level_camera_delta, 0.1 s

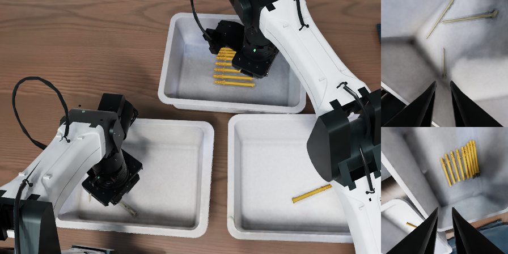R 64 738 429, -1 100 7, 48 -6 88, 24. L -221 801 188, -8 98 -20, 60 21 77, 26. Camera 873, -9 92 38, 100 10 0

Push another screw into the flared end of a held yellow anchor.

R510478475503530499506 L499508491497499501499
